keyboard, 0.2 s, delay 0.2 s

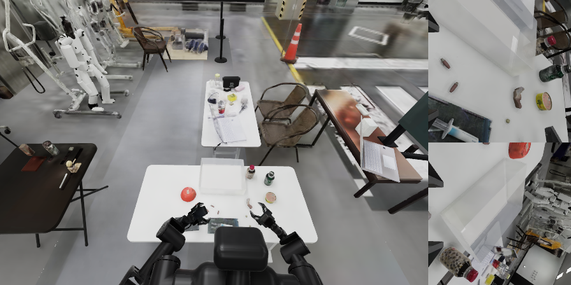R 275 1117 478, -48 30 82, 70 -43 57, 64. L -29 1128 458, 59 59 55, 47 29 -83, 86. Camera 1263, 1 74 68, 100 -2 0

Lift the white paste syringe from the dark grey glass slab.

R> a11 f8 w2 k3 q8 l8 x27 L> d23 f11 s13 k7 e10 j7 x14
